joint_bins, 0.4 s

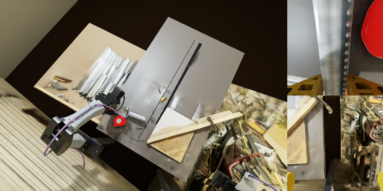R joints -12 77 97 -84 -5 -12, 273 -350 302, 44 0 -90, 3 -100 1, 93. L joints -7 92 54 -49 0 71, 269 280 42, 5 0 -100, -97 -22 -5, 22. Camera 225 40 1017, 21 14 -97, 55 -83 0

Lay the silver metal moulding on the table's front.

128 128 128 128 128 128 255 96 119 138 108 128 100 0
